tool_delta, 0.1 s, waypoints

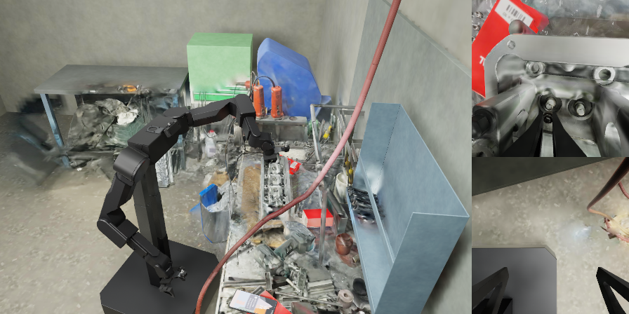R -289 1542 1098, 41 90 -17, -37 0 -93, 99. L 194 1092 1533, 26 95 17, 2 17 -99, 10. Base. Camera 1214, 0 56 83, 100 0 0

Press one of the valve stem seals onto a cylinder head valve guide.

R500500500500501500500 L503499499500501499494
